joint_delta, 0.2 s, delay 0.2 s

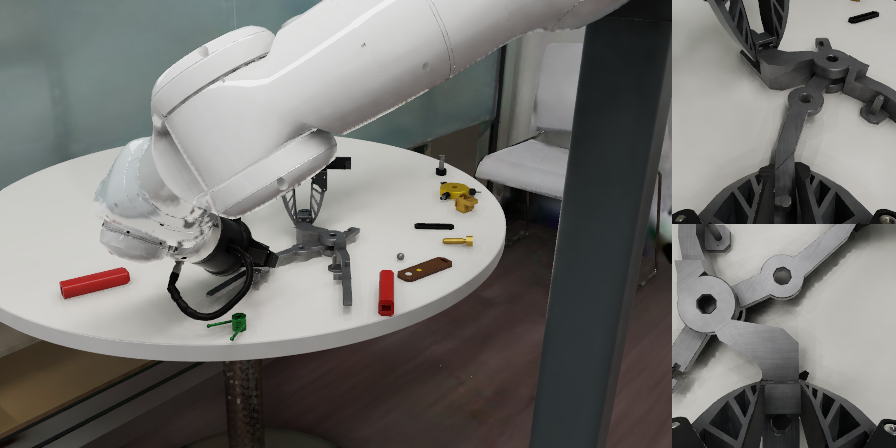R joints -15 -69 -9 -60 10 0 70, 456 -45 30, -15 22 -96, 82 58 0, 22. L joints 40 -45 -9 -68 -40 -9 -50, 428 90 18, 5 -81 -58, -100 -6 1, 12. Camera -180 770 465, 53 -75 -39, -82 -58 0

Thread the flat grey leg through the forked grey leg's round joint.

R500500500500500500500478 L517523497448495520544488
